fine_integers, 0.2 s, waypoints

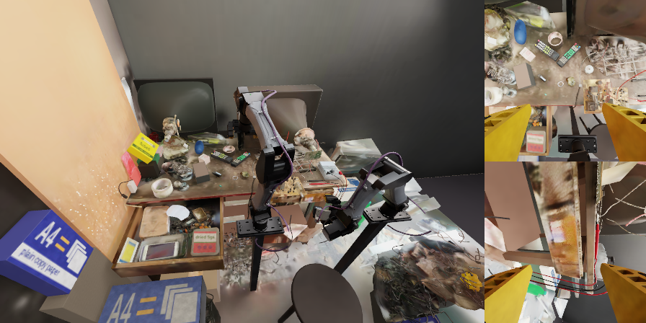R 109 -57 -38, 94 8 -32, 33 -11 94, 93. L 277 356 313, 51 2 -86, 0 -100 -3, 93. Camera -441 440 729, 78 -9 -62, -11 -99 0
10883,-5720,-3795,15140,14363,11666,9300,27713,35627,31340,-30014,178,-8281,9300

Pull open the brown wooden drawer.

11589,-5237,-5102,13442,14636,11925,9300,27711,35626,31342,-30013,178,-8281,9300
